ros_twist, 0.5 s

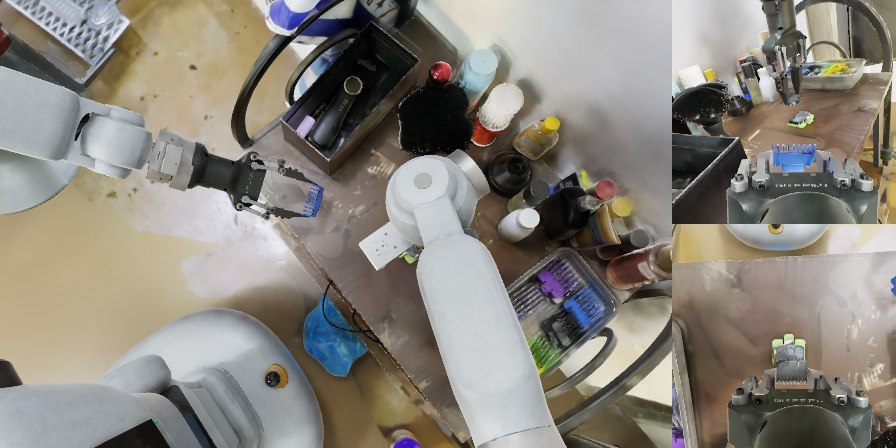R 499 48 63, 10 0 -100, 0 100 0, 38. L 391 193 65, 64 -68 -37, -77 -60 -22, 50. Camera 306 -6 962, 11 15 -98, 82 -57 0

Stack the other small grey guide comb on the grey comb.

right_twist: {linear: {x: 0.001, y: 0.000, z: 0.001}, angular: {x: 0.00, y: 0.00, z: 0.00}}
right_gripper: {position: 0.026}
left_twist: {linear: {x: -0.011, y: 0.007, z: -0.003}, angular: {x: -0.34, y: -0.07, z: -0.03}}
left_gripper: {position: 0.038}
